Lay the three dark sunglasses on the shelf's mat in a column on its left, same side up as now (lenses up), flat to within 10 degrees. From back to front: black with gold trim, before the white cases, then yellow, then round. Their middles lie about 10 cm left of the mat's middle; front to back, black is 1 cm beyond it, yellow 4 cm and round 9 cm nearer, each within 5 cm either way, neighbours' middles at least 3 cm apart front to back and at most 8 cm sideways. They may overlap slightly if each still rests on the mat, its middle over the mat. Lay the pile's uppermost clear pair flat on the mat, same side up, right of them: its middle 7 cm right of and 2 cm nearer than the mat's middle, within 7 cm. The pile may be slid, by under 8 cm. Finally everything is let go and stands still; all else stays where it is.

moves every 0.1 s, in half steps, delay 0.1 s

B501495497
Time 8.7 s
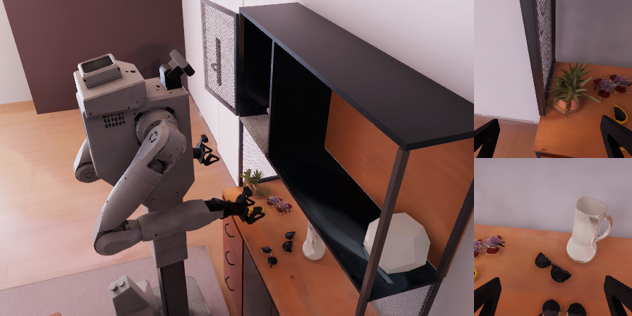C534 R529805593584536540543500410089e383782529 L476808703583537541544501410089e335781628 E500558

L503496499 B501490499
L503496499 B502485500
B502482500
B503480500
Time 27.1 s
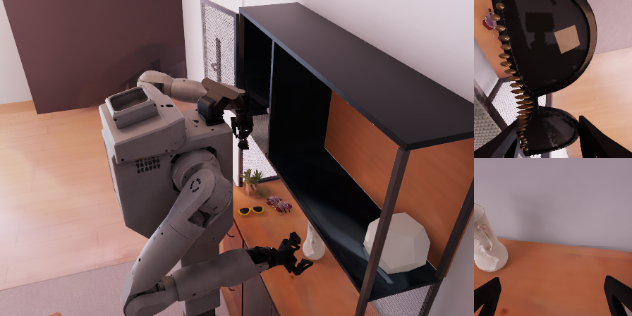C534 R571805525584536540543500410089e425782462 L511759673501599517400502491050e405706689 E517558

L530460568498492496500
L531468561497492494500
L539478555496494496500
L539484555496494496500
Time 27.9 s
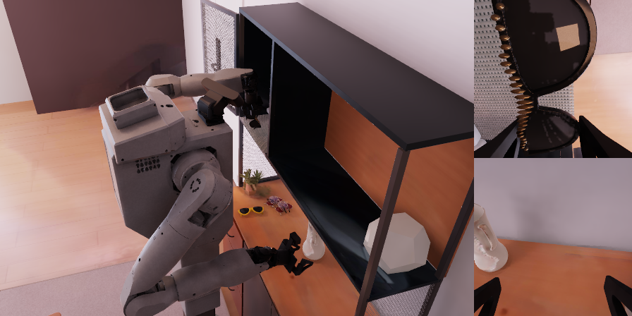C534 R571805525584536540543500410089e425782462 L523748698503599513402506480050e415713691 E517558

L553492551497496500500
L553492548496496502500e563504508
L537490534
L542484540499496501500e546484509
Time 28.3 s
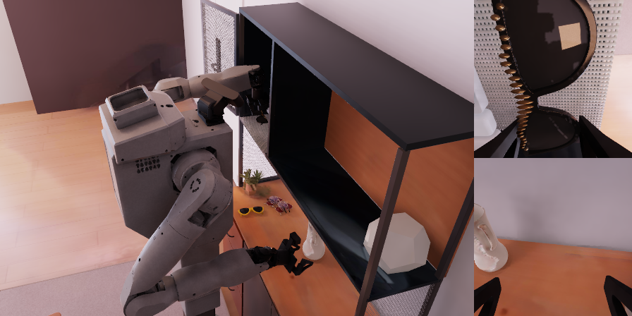C534 R571805525584536540543500410089e425782462 L530748706502599512403504477050e424717692 E517558

L545484543499496501500
L544482540500496500500e550480508
L537486531e540482507
L532492524500498500500e534486504
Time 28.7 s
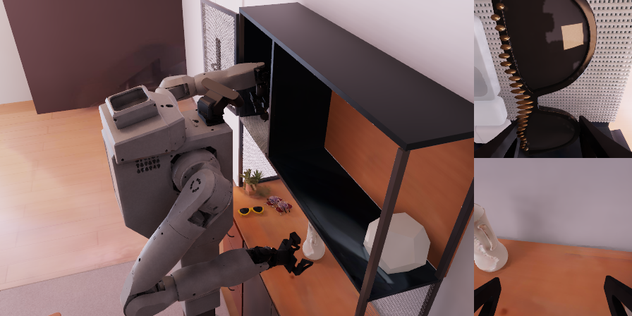C534 R571805525584536540543500410089e425782462 L535747712499599511403502474050e430715693 E517558

L526496519
L522502512500500500500
L516508509
L514510505499500501500
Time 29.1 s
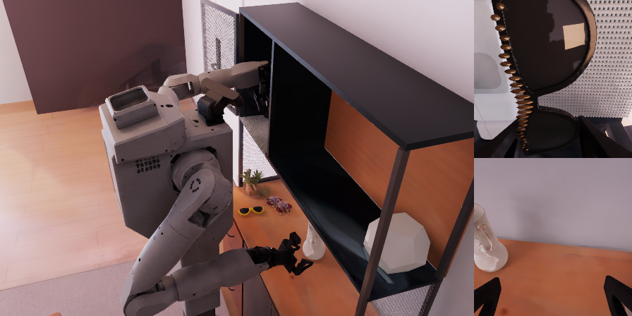C534 R571805525584536540543500410089e425782462 L538747716499599511404502473050e434714694 E517558

L512512505e511488502
L513512506499500501500e511484502
L512502508
L510488507
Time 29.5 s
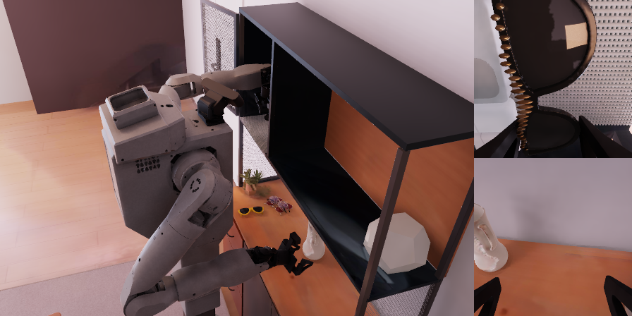C534 R571805525584536540543500410089e425782462 L539751717496599510404499472050e436713694 E517558

L509488502
L506500497
L504502498
L504502498
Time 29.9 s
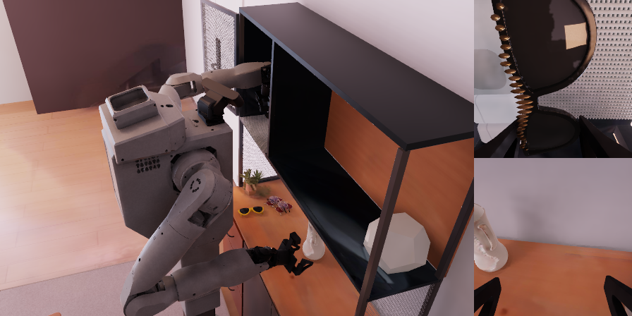C534 R571805525584536540543500410089e425782462 L540749718497599510404500472050e436712694 E517558

L503502497
hold
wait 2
L496518499
L493534499
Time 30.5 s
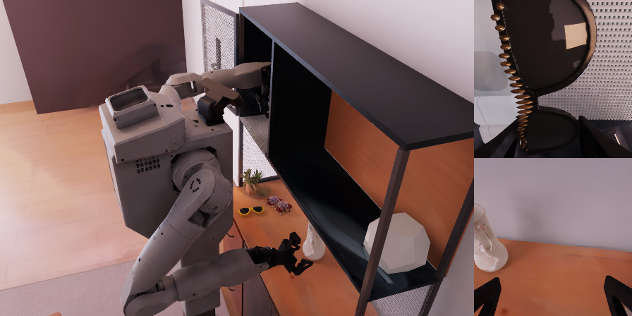C534 R571805525584536540543500410089e425782462 L541749718498599510404501473050e437713694 E517558

L489538498
L489536498
L490526502
L492518503e493488502
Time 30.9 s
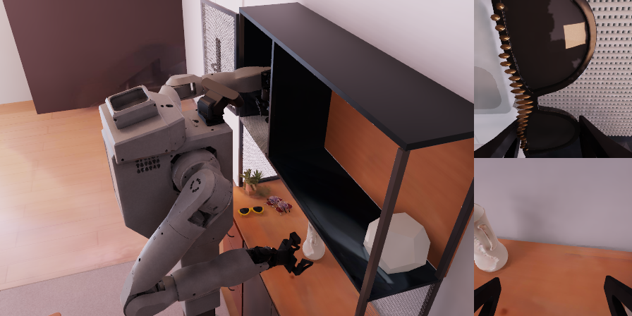C534 R571805525584536540543500410089e425782462 L541755717498599510403501474050e436714694 E517558

L492516503e493484502
L493506505
L502498507
L505506507
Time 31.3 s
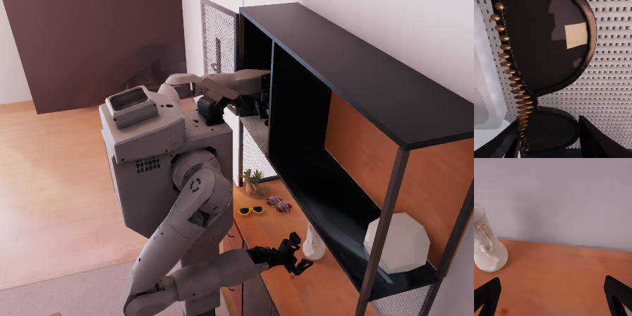C534 R571805525584536540543500410089e425782462 L540759717497599510403500474050e435712694 E517558

L507506504
L503504503500498500514
L501502499500500500513
L500500500500500500509
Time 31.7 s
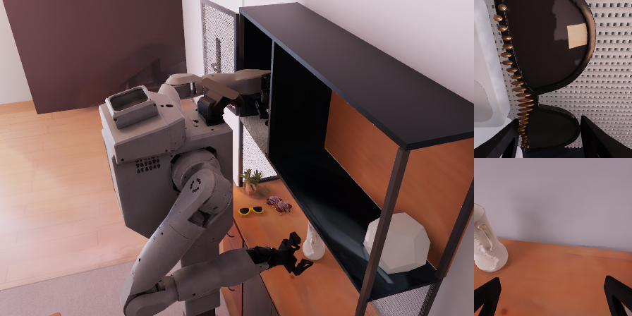C534 R571805525584536540543500410089e425782462 L541759718498599510404501473057e435712694 E517558

hold
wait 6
L500478500
L500454500
L483438495502504491500
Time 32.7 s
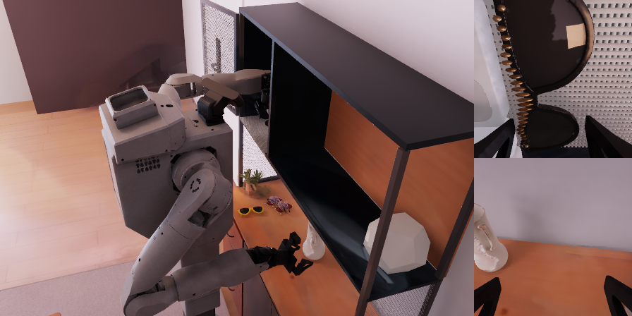C534 R571805525584536540543500410089e425782462 L540758717497599510404500473062e434712694 E517558

L467432489505508483500
L440460483505514480500
L422486488506514481500
L417504485506514484500
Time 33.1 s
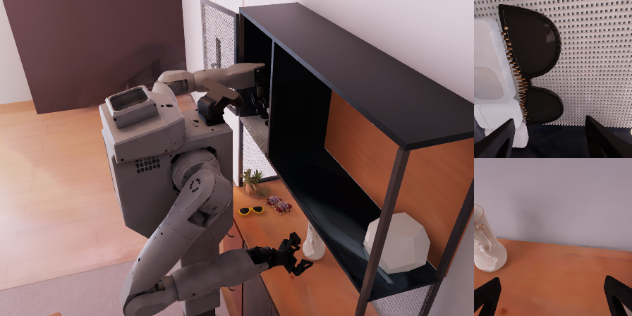C534 R571805525584536540543500410089e425782462 L537748713510599512402512481062e425708694 E517558

L414512479505516491500
L419512473504518496500
L424508474504518498500
L426510471503518503500
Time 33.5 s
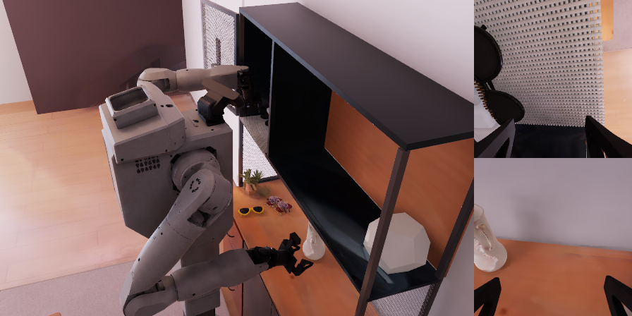C534 R571805525584536540543500410089e425782462 L523749709518597514402519494062e405703689 E517558

L428514470502520504500
L435524468503522505500
L436530467505522507500
L446542467505524507500
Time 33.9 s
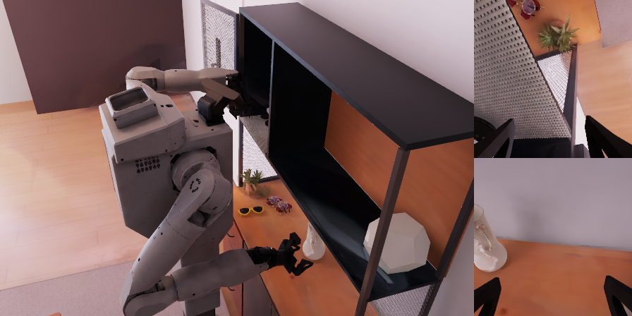C534 R571805525584536540543500410089e425782462 L510753702518597513402517509062e392700685 E517558

L453548468503524505500
L462558471502524504500
L467562471500524506500
L477566474502524507500
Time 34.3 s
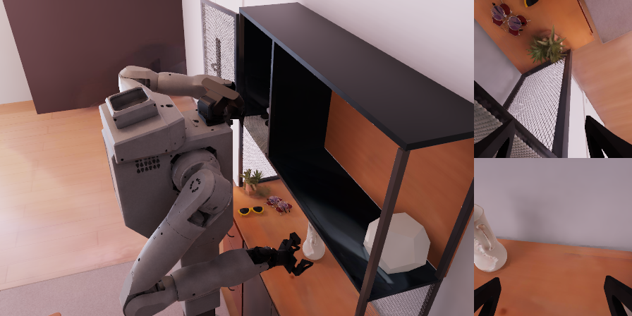C534 R571805525584536540543500410089e425782462 L503763696518598512405514527062e386697681 E517558

L485568475500524506500e503490503
L493570475500522506500e512494508
L494578473499524507500
L499582472498526509500
